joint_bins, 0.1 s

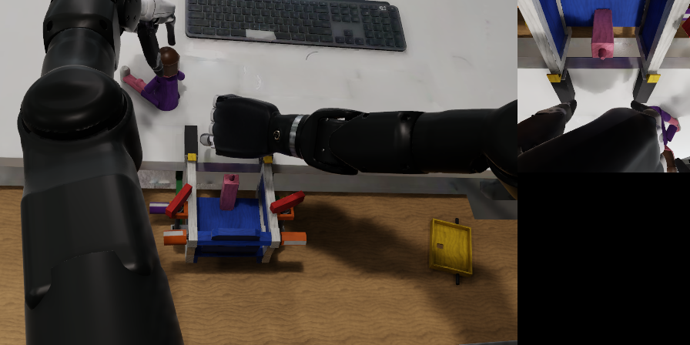R joints -85 -6 120 39 -25 8 -14, 538 128 50, 51 3 -86, -6 100 0, 62, tips -22 77 170, -24 153 176, -27 102 120, -46 104 116, -64 103 111. L joints -79 23 -69 79 4 -18 -26, 645 235 101, -3 -24 -97, 99 -15 1, 59, tips -6 79 167, -6 153 177, 7 99 121, 26 105 118, 44 109 116. Camera 8 192 713, 57 -13 -81, -2 -99 14

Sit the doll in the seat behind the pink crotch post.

128 128 128 128 128 128 128 160 128 128 128 128 128 128 128 128 128 128 128 128 128 128 128 127 126 122 132 122 125 129 157 128 128 128 128 128 128 128 128 128 128 128 128 128 128 128
